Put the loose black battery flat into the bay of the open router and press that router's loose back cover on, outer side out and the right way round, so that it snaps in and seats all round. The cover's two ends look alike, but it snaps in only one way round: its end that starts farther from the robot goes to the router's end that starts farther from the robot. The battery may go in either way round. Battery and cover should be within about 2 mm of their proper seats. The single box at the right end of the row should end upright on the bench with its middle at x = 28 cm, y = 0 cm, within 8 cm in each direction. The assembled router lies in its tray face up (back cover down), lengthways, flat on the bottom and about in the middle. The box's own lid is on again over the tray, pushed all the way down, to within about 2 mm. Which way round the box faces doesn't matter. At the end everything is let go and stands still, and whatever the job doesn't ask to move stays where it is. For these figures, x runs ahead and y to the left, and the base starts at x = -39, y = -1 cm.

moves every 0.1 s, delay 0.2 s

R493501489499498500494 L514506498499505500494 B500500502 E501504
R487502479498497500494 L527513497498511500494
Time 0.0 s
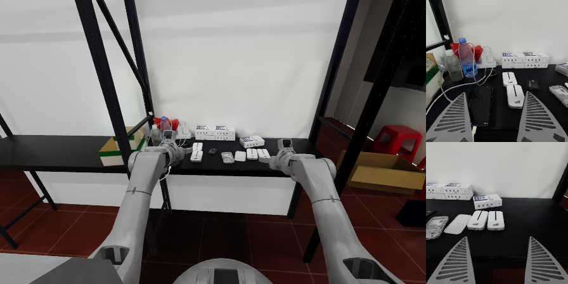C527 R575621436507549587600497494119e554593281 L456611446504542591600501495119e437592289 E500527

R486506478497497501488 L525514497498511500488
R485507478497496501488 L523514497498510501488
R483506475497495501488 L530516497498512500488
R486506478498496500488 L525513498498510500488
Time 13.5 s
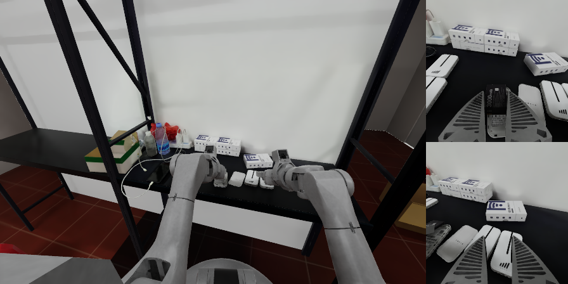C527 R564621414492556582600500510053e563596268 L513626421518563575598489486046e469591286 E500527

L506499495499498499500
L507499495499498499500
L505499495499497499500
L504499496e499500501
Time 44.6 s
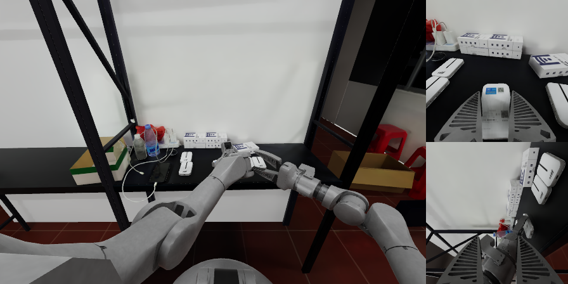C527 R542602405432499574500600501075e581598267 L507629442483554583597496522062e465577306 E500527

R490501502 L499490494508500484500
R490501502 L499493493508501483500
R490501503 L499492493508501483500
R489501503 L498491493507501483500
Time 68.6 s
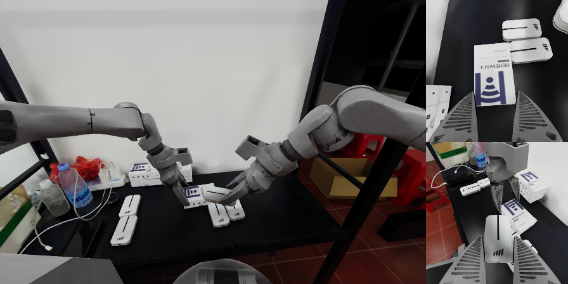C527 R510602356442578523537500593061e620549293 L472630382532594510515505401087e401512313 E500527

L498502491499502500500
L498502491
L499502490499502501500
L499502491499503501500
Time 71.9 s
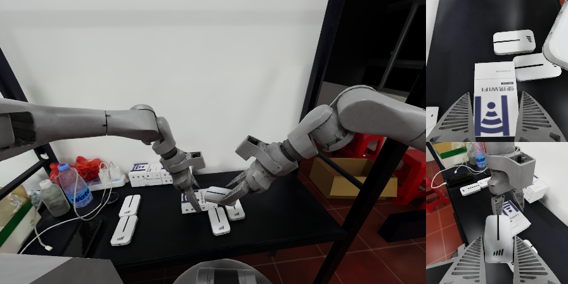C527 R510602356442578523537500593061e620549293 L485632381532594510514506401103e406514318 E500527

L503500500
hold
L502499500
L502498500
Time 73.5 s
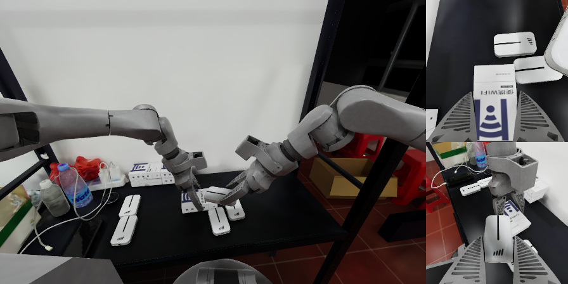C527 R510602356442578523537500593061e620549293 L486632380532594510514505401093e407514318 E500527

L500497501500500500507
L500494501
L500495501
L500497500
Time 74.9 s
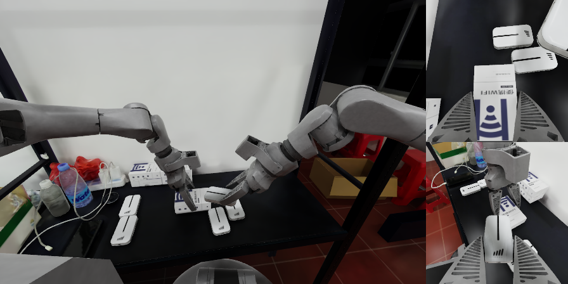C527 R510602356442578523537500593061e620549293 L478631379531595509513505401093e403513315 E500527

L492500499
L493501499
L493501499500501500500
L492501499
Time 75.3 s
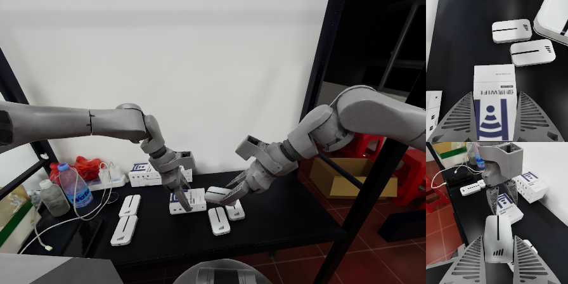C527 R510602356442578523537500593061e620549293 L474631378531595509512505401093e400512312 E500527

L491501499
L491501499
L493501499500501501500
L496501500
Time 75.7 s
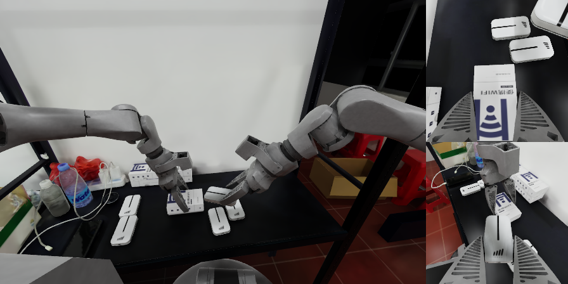C527 R510602356442578523537500593061e620549293 L472631378531595509512505401093e399512311 E500527

L498500501
L498501501
L498501501
L498501501
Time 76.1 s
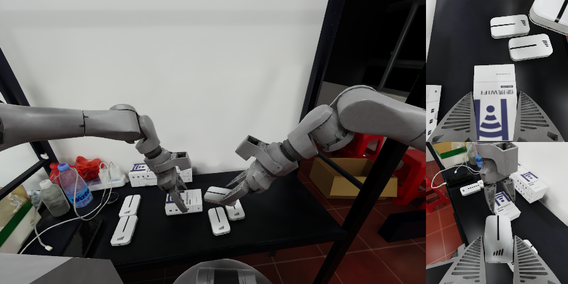C527 R510602356442578523537500593061e620549293 L471631378531595508511505401093e399512311 E500527

hold
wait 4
L500491500
L500483500
L500478501
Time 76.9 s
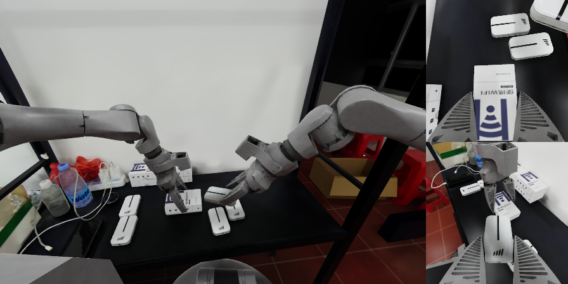C527 R510602356442578523537500593061e620549293 L471630378531595508510505401093e399511311 E500527

L500476501
Re504489501 L501476501
Re504488501 L501477500
R494498513501496497500 L489482507
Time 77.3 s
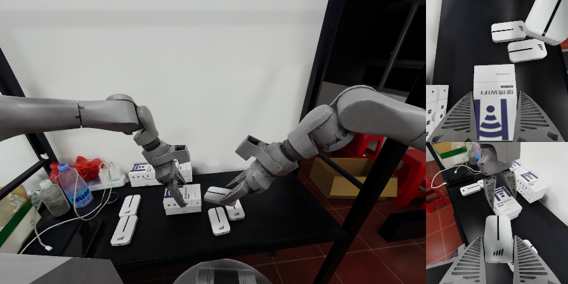C527 R509603355442579521536501593061e619549294 L470622378530595508510505401093e398508309 E500527

R486507515500491494500 L476488515500500501500
R486506511500492495500 L477493515
R486504512500491495500e481482525 L479493514500500502500
R486509516499489493500e477477529 L473492517499500503500
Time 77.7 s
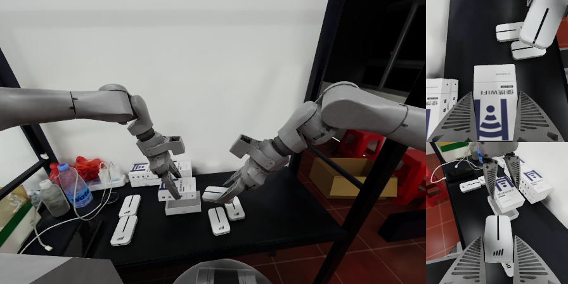C527 R506603361445581518529498596061e614546301 L464616382529595508510505401093e398505309 E500527

R486499518501492495500 L479493515
R486500517501491495500 L479493515500500501500
R486507517500489494500 L473492516500500502500
R488503515501491496500 L479493514
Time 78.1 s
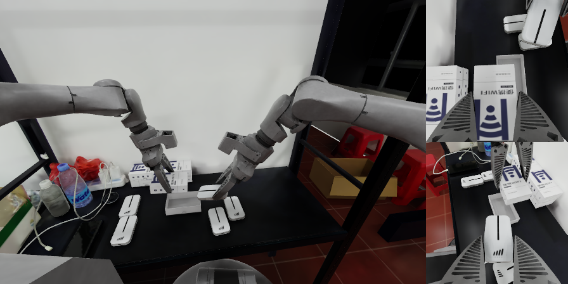C527 R501608367451587508514498599061e604540312 L453614389526596507510505401093e399504310 E500527

R488504515501490496500 L479493514500500502500
R488509517500489494500 L473493517
R490505515500491495500 L479493515500500502500
R482506509500493496500 L492497507e507492505
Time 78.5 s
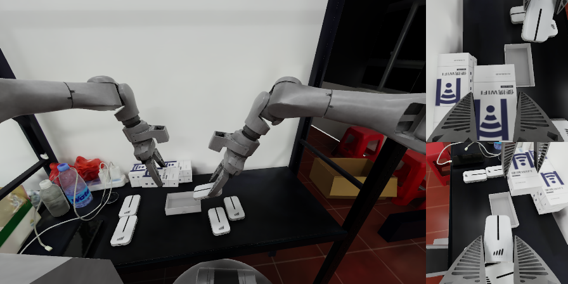C527 R496610373455589502502499600061e595536318 L444611395523597507510505401093e401503311 E500527

R474511505501495497500
R471513502501495497500 L503494504
R482513502500496497500 L503498502
R486512501500496497500 L503499501
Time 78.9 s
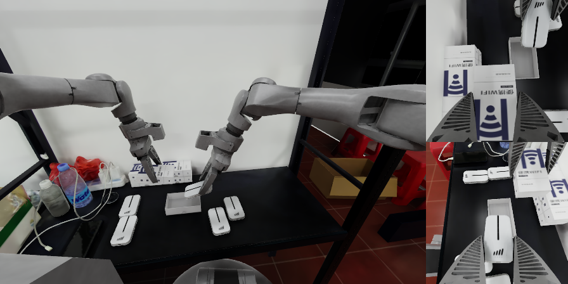C527 R485611376457590499495499600061e583535323 L441610397521598507509505401093e403501312 E500527

R488512502500497497500 L502500500e504492501
R489511501500497497500 Le504491501
R493510502501497498500 L501494505
R496510502501498498500
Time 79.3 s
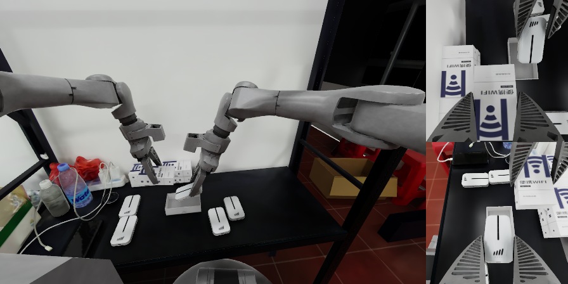C527 R477614377458591496491500600061e573536325 L442610397522597507509505401093e404500313 E500527

R499510502500498497500 L499502498
R501509502500498497500 L499502498
R501507503
R502507503 Le505491502
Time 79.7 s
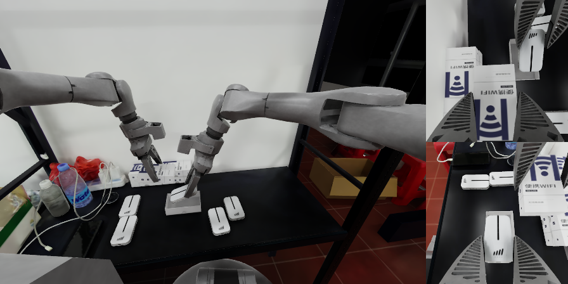C527 R473616377459591495489501599061e569536325 L442610397522597507510505401093e404499313 E500527

R503507503 Le506490502
R503508503501498498500 L500494505
R505507503501498498500
R507506503 L499502499
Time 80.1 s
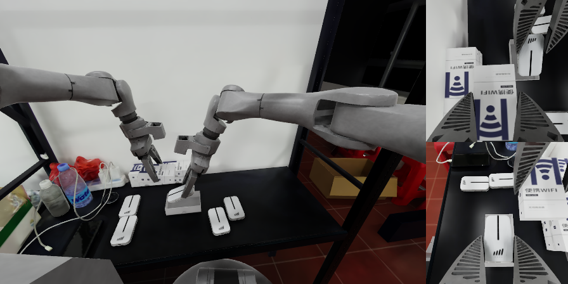C527 R471616377459591495489500599061e566536325 L442610397522597507509505401093e405497313 E500527

R509506503 L499502499
R509506503
R509506503
R509506503
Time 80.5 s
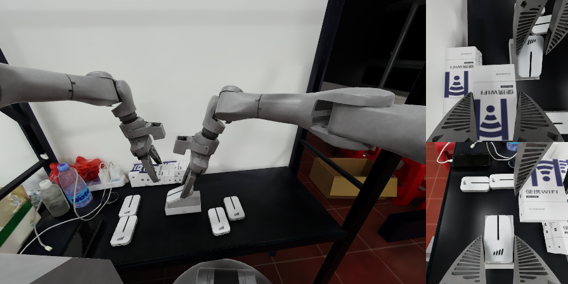C527 R470616377459591495488500599061e565536325 L442610397522597507509505401093e405497313 E500527

R505501504
R503500503
R502500502
hold
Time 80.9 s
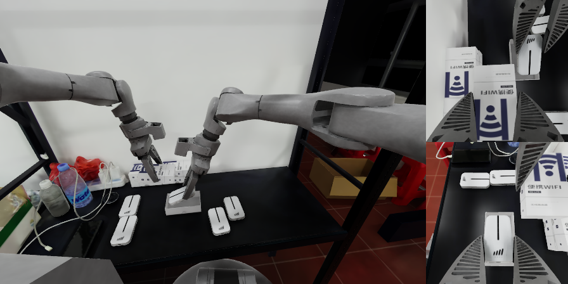C527 R472618377461592495487500599061e566536325 L442610397522597507510505401093e405496313 E500527

hold
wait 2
R499505500
R499511500
R498515498
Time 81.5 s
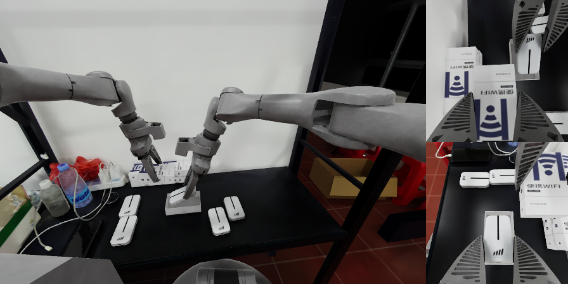C527 R473618378461592495488500599061e566536325 L442610397522597507510505401093e405496313 E500527

R497516496
R497516497
R498516498
R499511498 Le504494501
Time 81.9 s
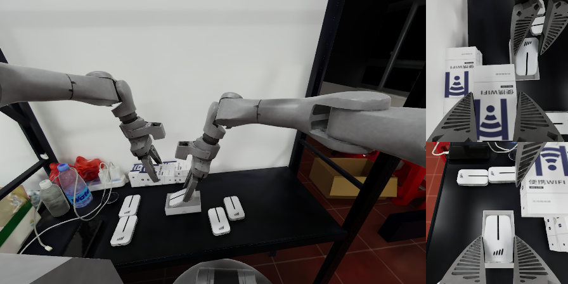C527 R472623378461592495488500599061e565538325 L442610397522597507510505401093e406496313 E500527

R500506498 Le504494501
R500504499500500499514 L501495503
R500503499500500499509
R500503498500500500505 L498502498
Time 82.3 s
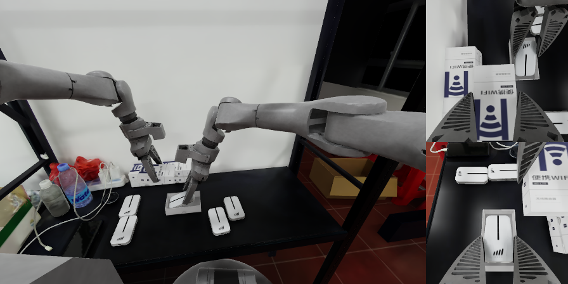C527 R471625378461592495488500599065e564540324 L443610397522597507509505401093e406495313 E500527

R502503499 L498502498
R501502499
hold
R505487500
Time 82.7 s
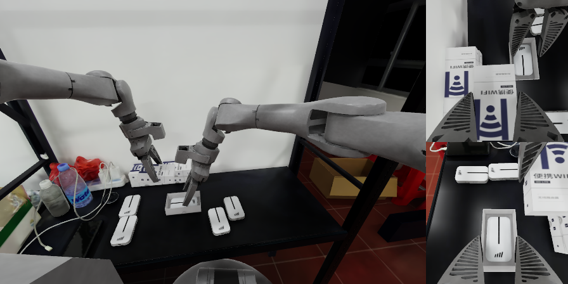C527 R472626378461592495488500599070e565539324 L442610397522597507510505401093e406495313 E500527

R511472501
R510471504
R516479497501505502520 L508501492498500499500
R524483487501510504520 L516501484496500499500
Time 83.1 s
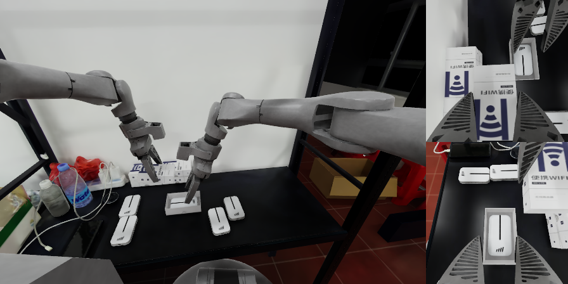C527 R475619378461592495488500599070e570538324 L442610397522597507510505401093e406495313 E500527

R533486485501512505510 L517501480496499500500
R524495490500507503500 L510500487
R524496489500507503500 L510500488497500499500e504492501
R525489485500510505500 L514501483496499499500e506492501
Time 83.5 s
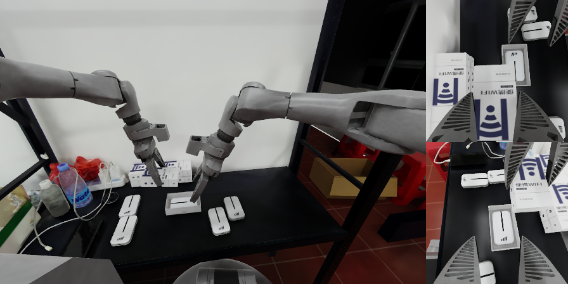C527 R484614373456590502500498600089e585538321 L448611390522597503510501400093e407493313 E500527

R533491482500512505500 L519497484497500500500
R523497488499507503500 L511499489
R523498487499507503500 L509503491498500500500
R526490484500510506500 L512506488497499500500
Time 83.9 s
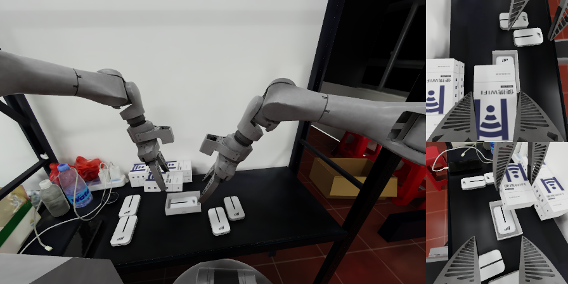C527 R493610367451587509513497599089e599543314 L453611384523597498510496401093e408491313 E500527

R531494482499510505500 L514507487497499500500
R524500487499507503500e529497480 L510505491498500500500
R518499490499505503500e526492482 L506506496
R516490495501505504500 L504508499
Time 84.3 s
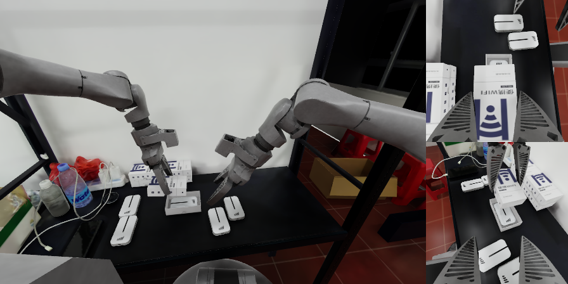C527 R501607360447583515525499597089e609546306 L458613379523597495511492401093e409492314 E500527

R514490495501505503500 L504508499
R512495493500504503500 L503507499
R509496494500504503500 L502506500
R507496495500503502500e513492489 L502504500e505499503
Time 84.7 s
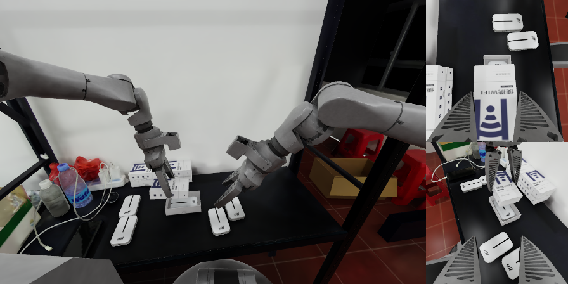C527 R507604358444581520532499595089e618544298 L459616379523597495511492401093e410492315 E500527

R505497496500502501500e510491492 L502503500e505498503
R504493500501502502500 L501501502
R504494499 L501501501
R504496497500502502500 L501503500
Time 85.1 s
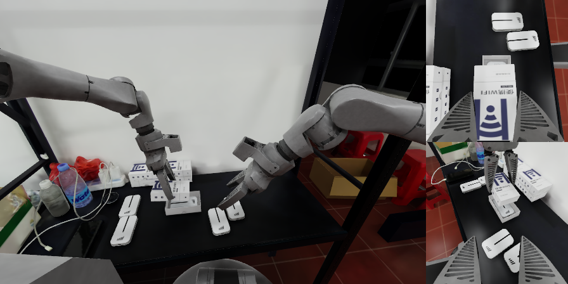C527 R510603356444580521535500594089e621542294 L460617379523597495511492401093e411492315 E500527

R503496496 L501503500
R502497498 L500503499
R499497499
R497497499
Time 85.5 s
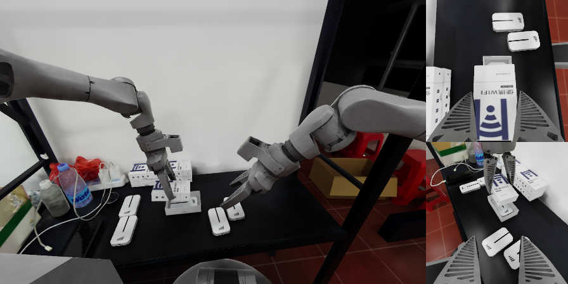C527 R512603356443579523537500593089e623542292 L460618379523597495511492401093e411492316 E500527

R497497499
R497497498
R498497499
R498498499
R499499500
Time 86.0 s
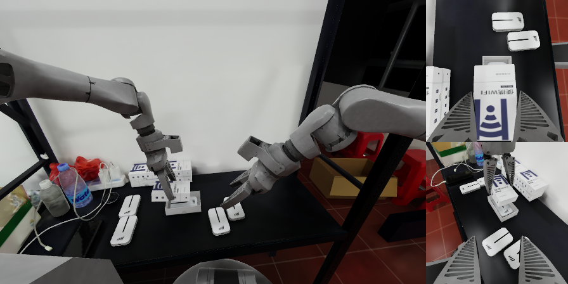C527 R511602355443579522537500593089e623542292 L460618379523597495511492401093e411493316 E500527

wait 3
L503500501
L506500501
L508500501
L504500500
L504500500
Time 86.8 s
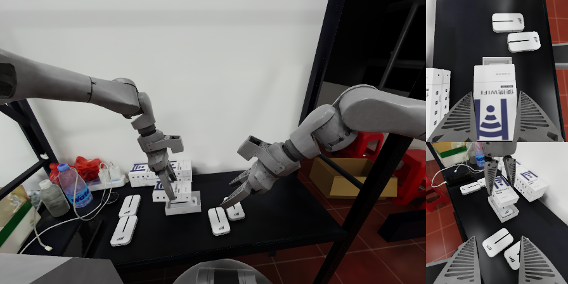C527 R511602355443579522537500593089e623542292 L462618379523597495511492401093e412493316 E500527

L506500501
L508500501
L505500500
L504500500
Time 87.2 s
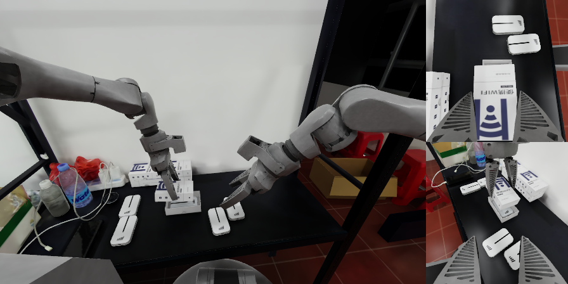C527 R511602355443579522537500593089e623542292 L464618379523597495511492401093e413493317 E500527

L506501501
L508501501
L505500500
L504500500
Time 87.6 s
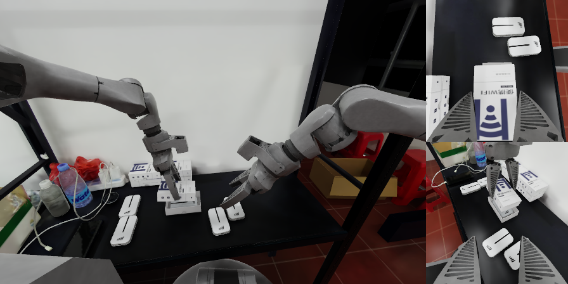C527 R511602355443579522537500593089e623542292 L466619379524597495511492401093e414493318 E500527

L506500501
L507500501
L505500500
L505500500
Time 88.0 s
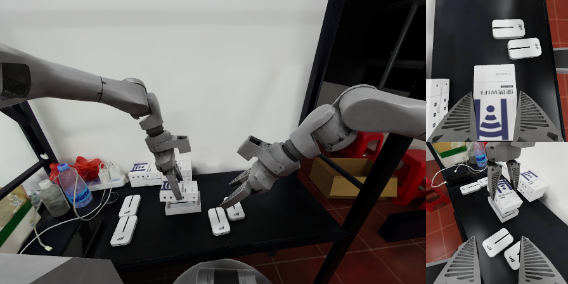C527 R511602355443579522537500593089e623542292 L468619380523597495511492401093e415493319 E500527

L506500500
L507501501
L505501501
L505500500
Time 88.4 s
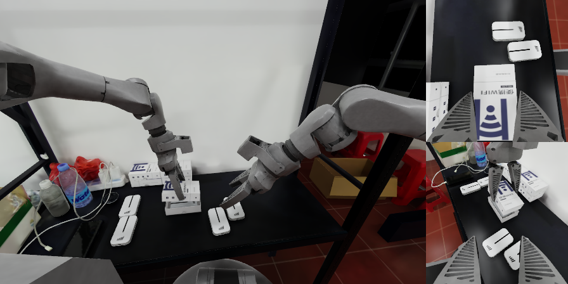C527 R511602355443579522537500593089e623542292 L470619380524597495511492401093e416493319 E500527

L506500500
L507500501
L505500500
L502503500
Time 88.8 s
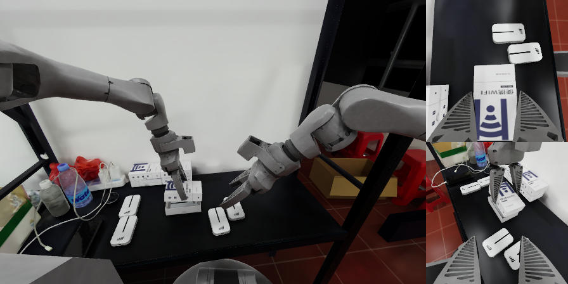C527 R511602355443579522537500593089e623542292 L472619380523597495511492401093e417493320 E500527

L501505500
L501505500
L502505500
L502506500
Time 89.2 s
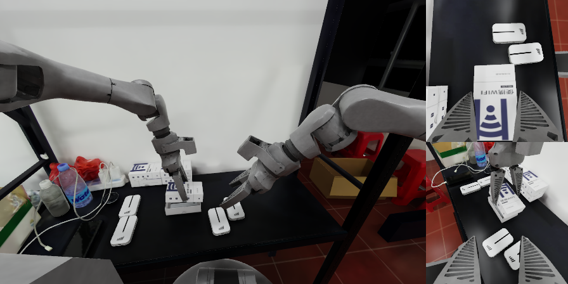C527 R511602355443579522537500593089e623542292 L472621380523597495511492401093e418494321 E500527

L502506500
L500503499
L499501498
L497500496
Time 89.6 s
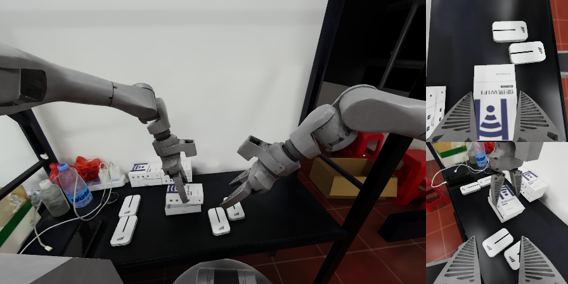C527 R511602355443579522537500593089e623542292 L472623380523597495511492401093e418495321 E500527

L496500495
L495499495
L496499498
L496499498501500500500
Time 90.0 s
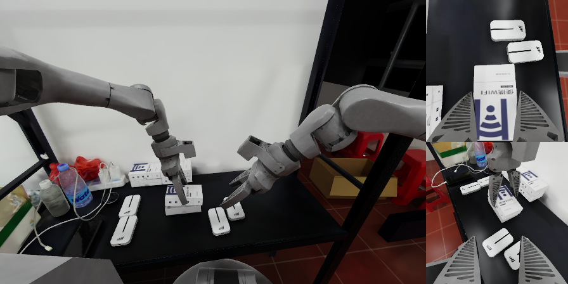C527 R511602355443579522537500593089e623542292 L472623378524597494511492401093e416495320 E500527

L495500496502500499500
L495500497
L496500498504501499500
L496501498506501499500
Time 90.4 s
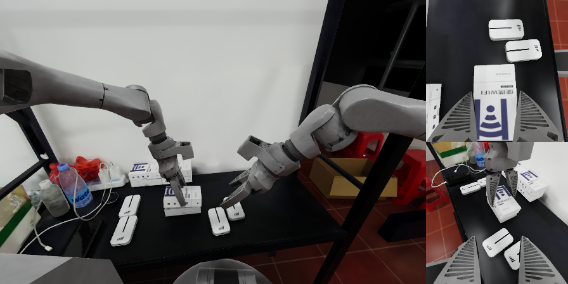C527 R511602355443579522537500593089e623542292 L470623376525597495511492401093e413495318 E500527

L496500497504500499500
L496501497504500499500e484505488
L495502497506501498500
L495505495506500498500
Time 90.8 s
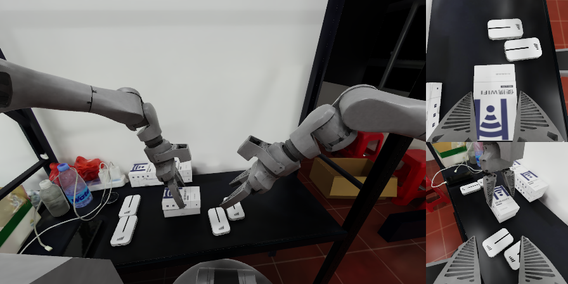C527 R511602355443579522537500593089e623542292 L470624376528596502510499401093e407496314 E500527

L496505496505500498500
L498505498503500499500
L499505500
L499506500
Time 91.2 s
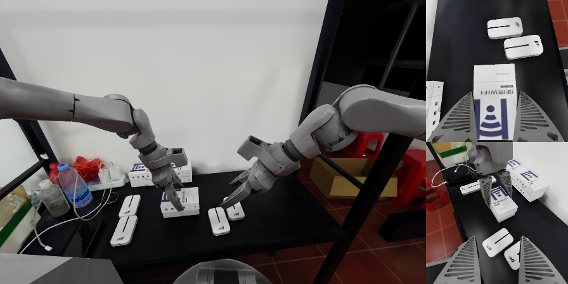C527 R511602355443579522537500593089e623542292 L469626375531595508511505401093e401498310 E500527

L499506499
L498507500
L498508500
L499506500
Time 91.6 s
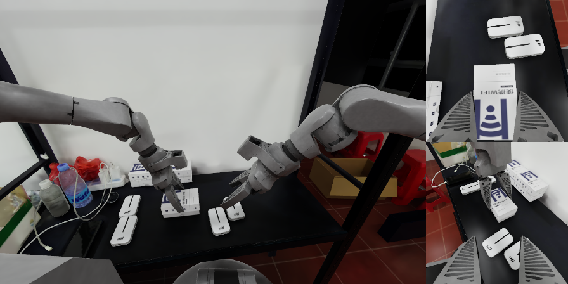C527 R511602355443579522537500593089e623542292 L469628374531595508511505401093e401499310 E500527

L499505500
L499506500
L499508500
L498506500
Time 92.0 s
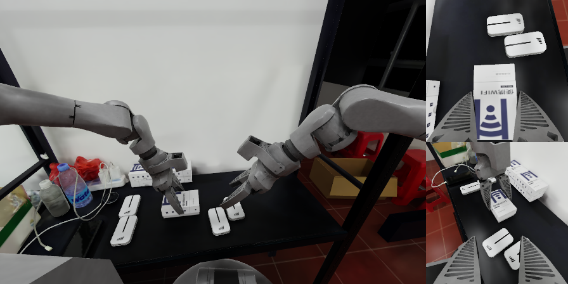C527 R511602355443579522537500593089e623542292 L469630374531595508511505401093e401500310 E500527

L498505500
L499505501
L499506501
L499505500
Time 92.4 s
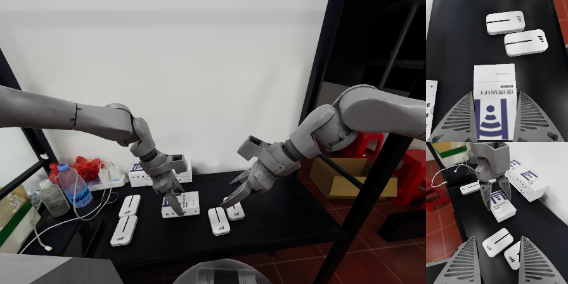C527 R511602355443579522537500593089e623542292 L468632374531595508511505401093e401501311 E500527

L499503500
L500500500
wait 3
L500500500500500500514
L500500500500500500512
L500500500500500500507
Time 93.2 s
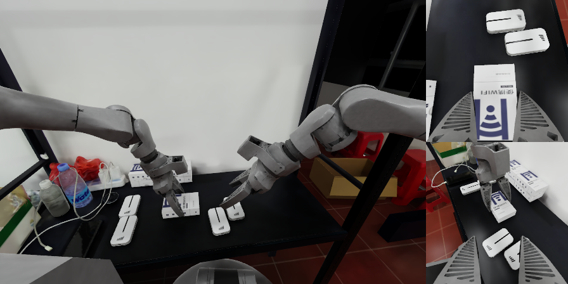C527 R511602355443579522537500593089e623542292 L469632374531595508511505401098e402502311 E500527

hold
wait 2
R500508495497507498494 L500496500
R500515490493515495494 L500492500
R500520488492516493488 L500488501
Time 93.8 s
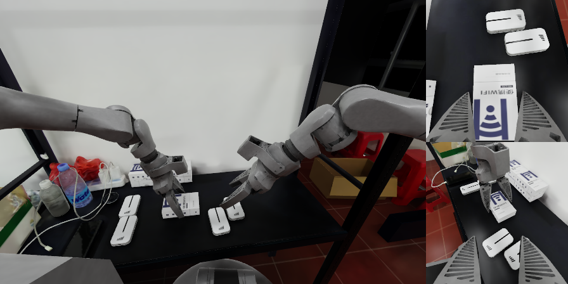C527 R511603355444579524541502591086e622542293 L469632374531595508511505401104e401501311 E500527

R500520490493517493488 L500487501
R500520489494517493488 L499487500
R498515492496517494488 L499487500
R497514492497517495488e491495511 L499487500
